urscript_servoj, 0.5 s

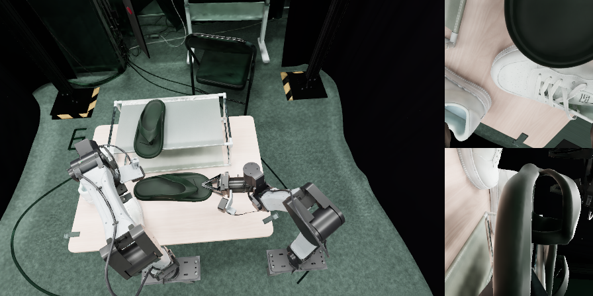R joints 32 96 32 53 -52 -100, 255 83 157, 10 99 -12, -2 12 99, 14. L joints 30 86 88 -82 0 93, 248 377 213, 14 9 -99, -87 -46 -17, 98. Camera -89 42 995, 51 -3 -86, -8 -100 -1
servoj([0.5500, 1.6689, 0.5514, 0.9286, -0.9130, -1.7503]) # right
rq_move(218) # right
servoj([0.5311, 1.5061, 1.5333, -1.4261, -0.0035, 1.6166]) # left
rq_move(1) # left

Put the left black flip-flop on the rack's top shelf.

servoj([1.0062, 1.3125, 0.5379, 0.4416, 0.0948, -1.4876]) # right
rq_move(255) # right
servoj([0.8782, 1.8432, 1.7483, -1.2294, 0.1329, 1.0406]) # left
rq_move(0) # left
